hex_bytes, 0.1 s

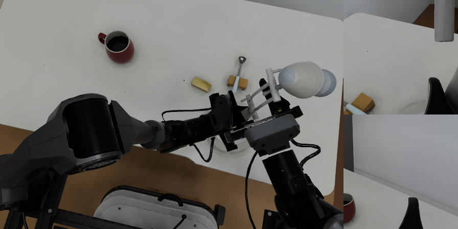R 147 510 169, -33 5 94, 94 -12 33, 59. L 190 687 161, 90 34 28, 29 3 -96, 30. Camera 852, 0 97 23, 100 0 0

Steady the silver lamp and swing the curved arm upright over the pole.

7FE80875D80279E7FE66A800800800800800800CD5
